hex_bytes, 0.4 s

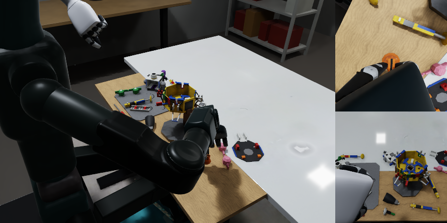R 128 686 685, -14 99 4, 44 3 90, 11, tips -31 65 213, -23 95 206, -28 67 143, -46 80 131, -69 90 130. L -238 374 914, 37 92 11, 30 -1 -95, 21, tips 8 74 218, 2 115 213, 16 74 153, 34 84 140, 58 94 142. Camera 747, 0 58 81, 100 1 0

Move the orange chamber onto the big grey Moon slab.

736B2A463790769811FFF800800800800800800800800800800800800800800800800800800800800800B6D800800800800800800800800800800800800800800800
